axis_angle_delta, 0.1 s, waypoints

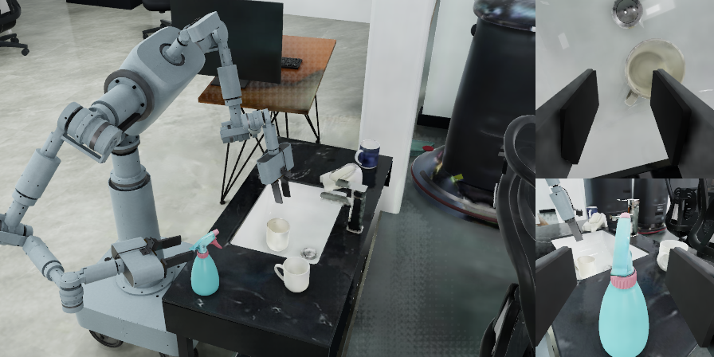R 305 -465 182, 58 80 -15, 81 -59 -1, 66. L 426 42 39, 22 -6 -97, -29 -96 -1, 39. Camera 922 -1472 1206, -28 78 -56, 94 34 0

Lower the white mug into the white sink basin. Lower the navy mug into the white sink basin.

right position: 1.3 2.3 3.2; rotation: -0.48 0.38 -0.79 6.4; gripper: 6.6
left position: 1.5 2.5 5.0; rotation: -0.92 0.37 -0.10 0.7; gripper: 4.0
